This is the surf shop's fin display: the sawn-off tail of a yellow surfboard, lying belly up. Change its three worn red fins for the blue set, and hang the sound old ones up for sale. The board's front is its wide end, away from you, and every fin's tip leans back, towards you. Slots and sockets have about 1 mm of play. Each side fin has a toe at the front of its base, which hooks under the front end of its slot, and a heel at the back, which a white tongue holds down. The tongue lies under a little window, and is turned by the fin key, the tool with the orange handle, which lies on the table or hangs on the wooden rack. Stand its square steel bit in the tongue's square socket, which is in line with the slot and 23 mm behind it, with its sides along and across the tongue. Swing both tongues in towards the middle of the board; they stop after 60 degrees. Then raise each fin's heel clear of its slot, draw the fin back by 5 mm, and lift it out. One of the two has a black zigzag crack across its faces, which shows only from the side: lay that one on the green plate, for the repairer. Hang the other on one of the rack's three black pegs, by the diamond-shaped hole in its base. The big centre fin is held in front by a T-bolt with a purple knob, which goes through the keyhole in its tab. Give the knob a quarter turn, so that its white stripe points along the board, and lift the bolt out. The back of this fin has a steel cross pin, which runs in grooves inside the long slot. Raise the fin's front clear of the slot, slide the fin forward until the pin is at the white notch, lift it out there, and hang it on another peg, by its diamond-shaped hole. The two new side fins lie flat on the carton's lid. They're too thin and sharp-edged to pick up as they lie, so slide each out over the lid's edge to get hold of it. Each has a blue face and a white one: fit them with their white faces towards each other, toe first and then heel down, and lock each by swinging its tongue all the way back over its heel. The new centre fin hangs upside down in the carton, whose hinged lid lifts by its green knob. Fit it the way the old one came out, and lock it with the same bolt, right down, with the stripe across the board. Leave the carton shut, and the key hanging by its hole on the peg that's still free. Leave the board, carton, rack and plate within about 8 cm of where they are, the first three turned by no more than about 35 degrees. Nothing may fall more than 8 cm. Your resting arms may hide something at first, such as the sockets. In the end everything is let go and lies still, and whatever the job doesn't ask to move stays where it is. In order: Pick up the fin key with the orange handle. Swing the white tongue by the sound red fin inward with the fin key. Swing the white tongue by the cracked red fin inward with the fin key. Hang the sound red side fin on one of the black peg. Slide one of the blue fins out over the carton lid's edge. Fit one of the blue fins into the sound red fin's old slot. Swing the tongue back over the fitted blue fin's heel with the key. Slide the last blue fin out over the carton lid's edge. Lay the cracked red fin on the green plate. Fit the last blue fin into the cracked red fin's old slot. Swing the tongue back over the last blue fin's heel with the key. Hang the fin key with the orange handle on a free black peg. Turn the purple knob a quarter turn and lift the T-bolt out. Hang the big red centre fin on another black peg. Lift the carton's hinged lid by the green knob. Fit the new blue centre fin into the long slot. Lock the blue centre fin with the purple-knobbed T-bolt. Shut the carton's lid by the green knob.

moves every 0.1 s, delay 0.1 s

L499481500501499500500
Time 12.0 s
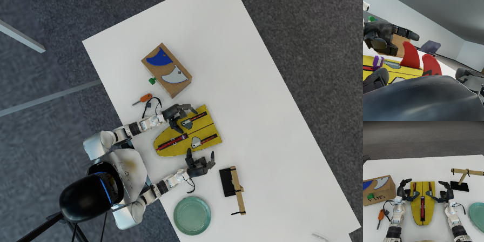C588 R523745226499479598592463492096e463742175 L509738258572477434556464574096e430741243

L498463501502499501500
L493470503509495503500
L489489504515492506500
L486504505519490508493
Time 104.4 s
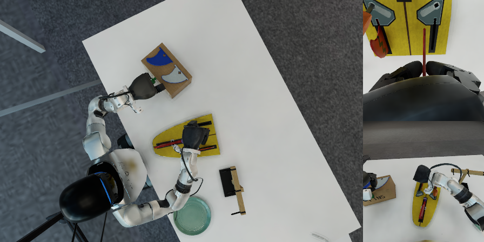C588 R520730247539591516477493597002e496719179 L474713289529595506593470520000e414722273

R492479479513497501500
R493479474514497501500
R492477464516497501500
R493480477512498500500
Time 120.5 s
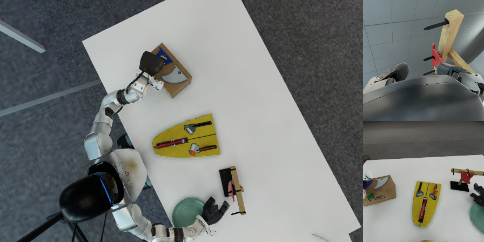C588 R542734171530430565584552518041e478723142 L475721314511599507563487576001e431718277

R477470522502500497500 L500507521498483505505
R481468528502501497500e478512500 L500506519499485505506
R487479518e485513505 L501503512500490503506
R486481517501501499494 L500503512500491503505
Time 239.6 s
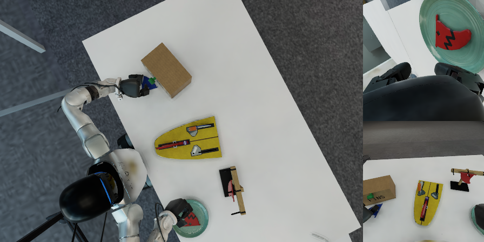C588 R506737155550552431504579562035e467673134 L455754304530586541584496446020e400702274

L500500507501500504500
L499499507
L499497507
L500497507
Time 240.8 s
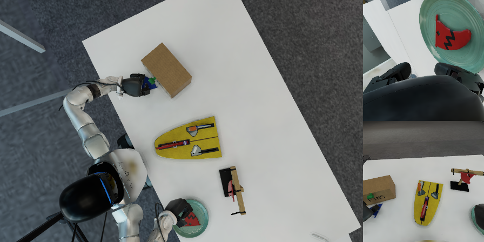C588 R506737155550552431504579562035e467673134 L455755306526587541583501444020e401702275

L501498502
L501498502
L501498502
L501498502
L501498501
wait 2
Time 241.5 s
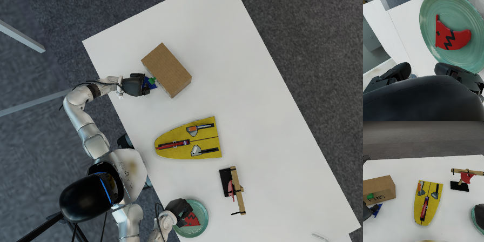C588 R506737155550552431504579562035e467673134 L455754306527587542583501445020e402703275

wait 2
L500505501496503494500
L500511501493507490500
L497516500493507491500
L493519498494507495500
L494515497496504498500
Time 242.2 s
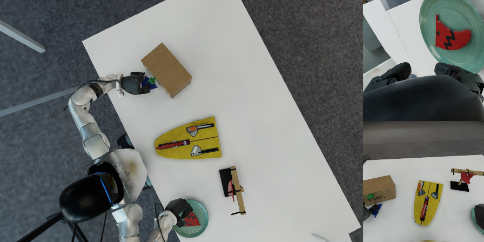C588 R506737155550552431504579562035e467673134 L456756307539585535580487441020e404708275

L496513497498503500500
L496512497
L497514496498501502500
L489514496495498506500
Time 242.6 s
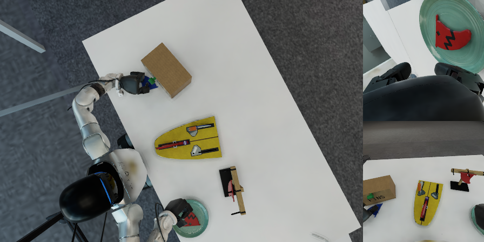C588 R506737155550552431504579562035e467673134 L457758307545583533577483438020e405711275

L480514495491496510500
L476512496489489512500
L476512496489483511500
L478512495489480509500
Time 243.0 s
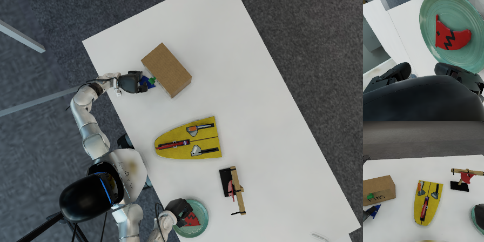C588 R506737155550552431504579562035e467673134 L454758308541586532580484442019e404709275

L480511495489479508500
L479511495489478507500
L479511495489478507500
L479511495488478506500
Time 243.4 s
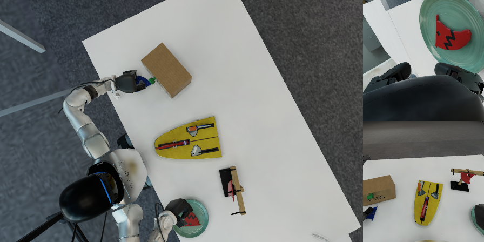C588 R506737155550552431504579562035e467673134 L448758309527591532593483468018e399705273

L478511495488478506500
L478511495488478506500
L478511495488478506500
L477511495488478505500
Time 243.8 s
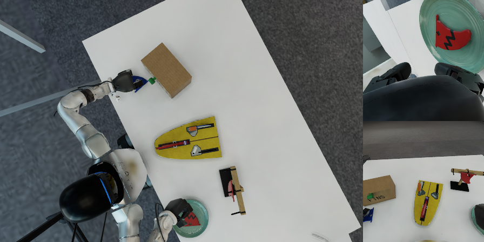C588 R506737155550552431504579562035e467673134 L443758309518594528598483493018e395703271

L476511495488477504500
L476511494488477503500
L476511494487477503500
L476511494487477503500
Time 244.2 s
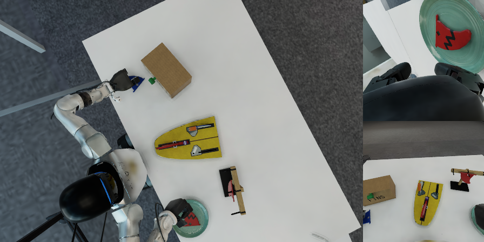C588 R506737155550552431504579562035e467673134 L438759309512597522597484519017e392702269

L476511494488477502500
L475510494489477501500e489507486
L474510494489477501500
L474510495490478502500
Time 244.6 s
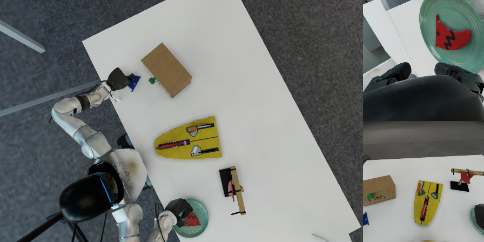C588 R506737155550552431504579562035e467673134 L433759309511598514588484544017e390703266

L476510495491481503500
L478509495492483503500
L479509494494484503500
L480509494495485503500
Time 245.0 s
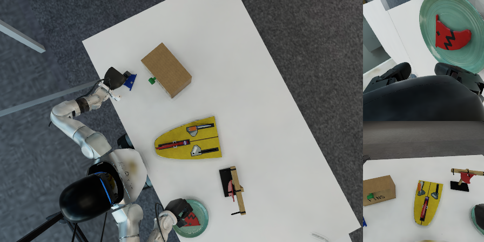C588 R506737155550552431504579562035e467673134 L429759309510599510578486562017e388705263

L481509494496486503500
L482508494496487503500
L485508494496491503500
L488508494496494503500
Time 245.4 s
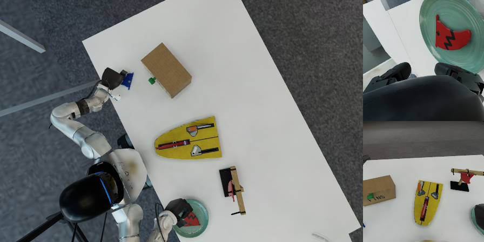C588 R506737155550552431504579562035e467673134 L426759309509599511569486571017e387706262

L490508494496497503500
L491508494497497503500
L491508494497498503500
L491508494497498503500
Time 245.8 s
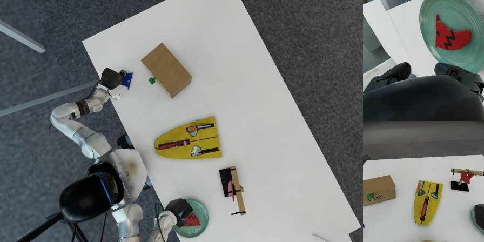C588 R506737155550552431504579562035e467673134 L425759309508599511567487573017e387706262

L491508494496499503500
L491508494496498503500
L492508494497499503500
L491508494497498503500
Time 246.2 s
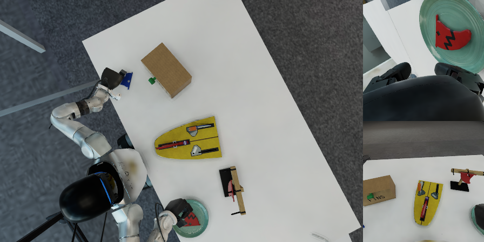C588 R506737155550552431504579562035e467673134 L425759309508599510567487573017e387706262

L491508494497498503500
L491508494497498503500
L492508494496498503500
L496502497498499501500
L500496500500500500500
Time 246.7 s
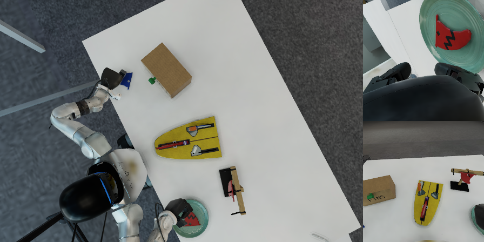C588 R506737155550552431504579562035e467673134 L425759309508599510567487573017e387706262

L500492500
L499488500
L507489501501505500500
L513494502500508501500
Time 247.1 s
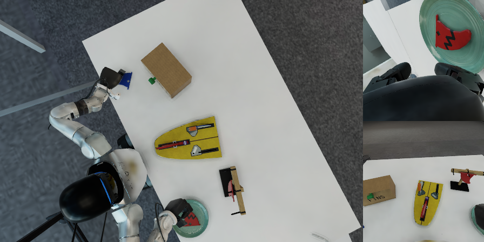C588 R506737155550552431504579562035e467673134 L424757309507599509566488574017e387705262

L512498501499508501500
L509501501499507501500
L508502500499506501500
L508502500499506502500
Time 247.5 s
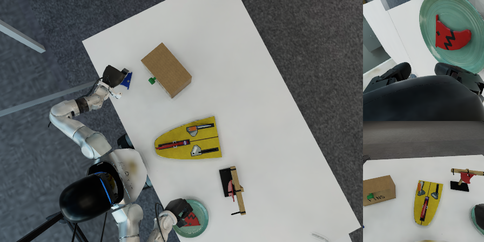C588 R506737155550552431504579562035e467673134 L428756310508599508572489568017e388703264

L507502500499506502500
L504502499499505501500
L503504499499504501500
L503507499500503501500
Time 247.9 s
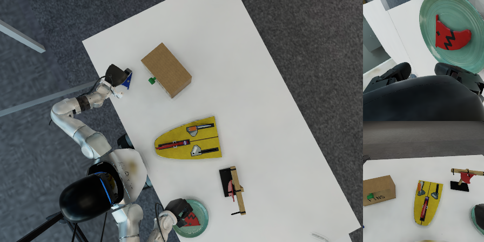C588 R506737155550552431504579562035e467673134 L431756311507600506576491564017e389703265

L502506500
L500505499
L499502499
hold
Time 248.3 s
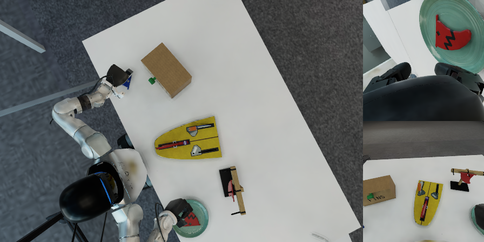C588 R506737155550552431504579562035e467673134 L432757311507600505577492564017e390704266

hold
hold
L499503500
L499506500
L498507500
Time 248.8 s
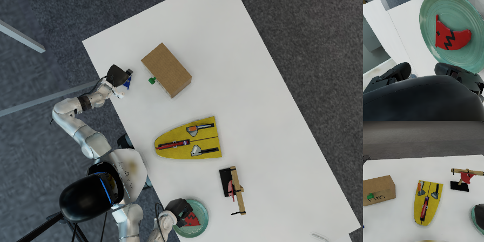C588 R506737155550552431504579562035e467673134 L432758311506600506577491563017e390704266

L498508499
L498508499
L499508499
L492507497498494501500
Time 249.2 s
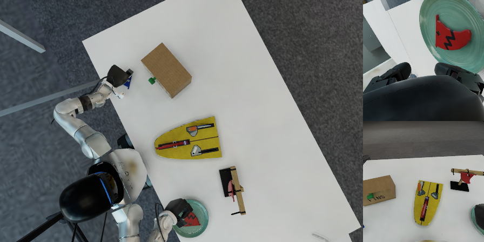C588 R506737155550552431504579562035e467673134 L432759311507599508577489562017e390706266

L486507495497487501500
L481506494497482501500
L477506495497480502500
L475506494497479502500
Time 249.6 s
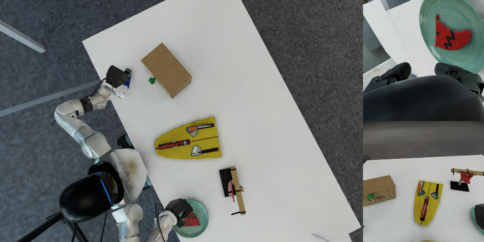C588 R506737155550552431504579562035e467673134 L430759312508599511569487571017e390708264

L474506494497479502500
L474506494496479502500
L474506494496479502500
L476506494496480502500
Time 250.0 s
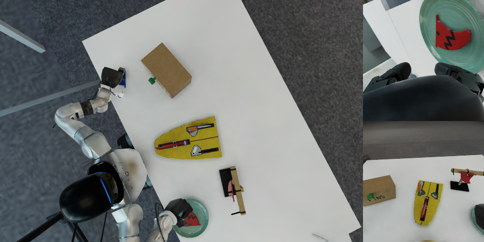C588 R506737155550552431504579562035e467673134 L423759311506599512552487585017e389710262

L479506493496483501500
L481506493496486501500
L486506494497491501500
L488506494497491501500
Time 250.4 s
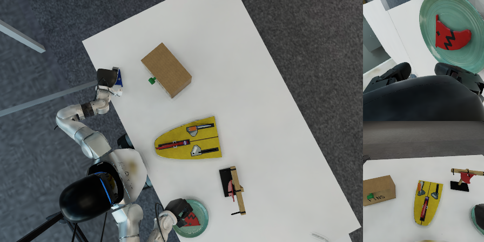C588 R506737155550552431504579562035e467673134 L418759311504599513536487592017e389712261

L488506494496491501500
L486506493496489501500
L486506493496489501500
L489506494497492501500
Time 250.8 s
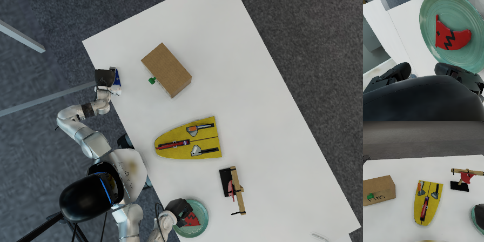C588 R506737155550552431504579562035e467673134 L415759311502599513528487595017e389713261

L492506494496495501500
L494506494496497501500
L495506494496498500500
L496506494497498500500
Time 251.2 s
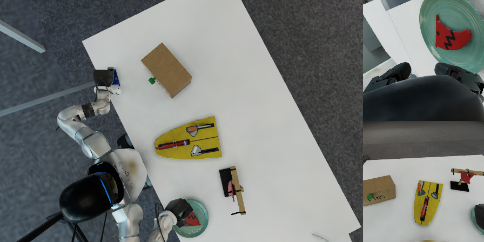C588 R506737155550552431504579562035e467673134 L414759310502599513524487596017e389714260

L496506494497498500500
L496506494497499501500
L496506494496499501500
L496506494496499501500
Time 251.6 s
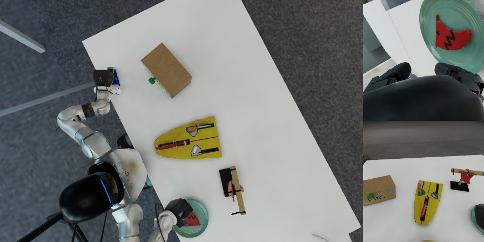C588 R506737155550552431504579562035e467673134 L414759310502599513523487596017e389714260

L496506494496499501500
L496506494497499501500
L496506495497499501500
L496506495497499501500
L496506495497499501500
L493505493497497501500
L490505492497495501500
L486505491497492501500
L486505491497492500500
L486505491497492500500
L487505491497492501500
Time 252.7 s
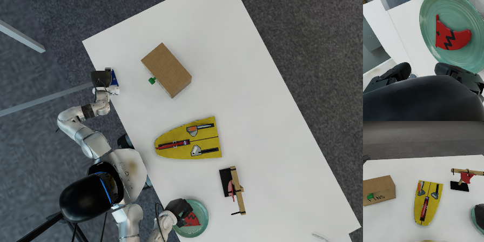C588 R506737155550552431504579562035e467673134 L411759309501599513517487598017e389714259

L489505492497494501500
L489505492497494501500
L489505492497494500500
L489505492497494500500
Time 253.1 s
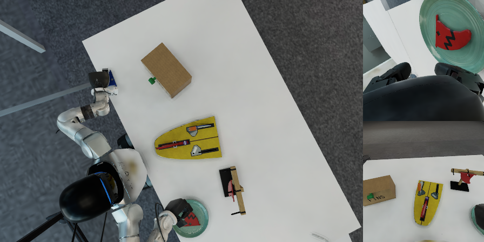C588 R506737155550552431504579562035e467673134 L409759308501599513511487598017e388715258

L491505493497496500500
L494505494497497501500
L495505494497498501500
L496505494497498501500
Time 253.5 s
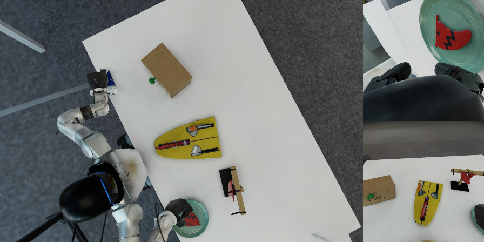C588 R506737155550552431504579562035e467673134 L407759308500599513508487599017e388715257

L497505495497499501500
L497505495497499501500
L497505495497499500500
L497505495497499500500
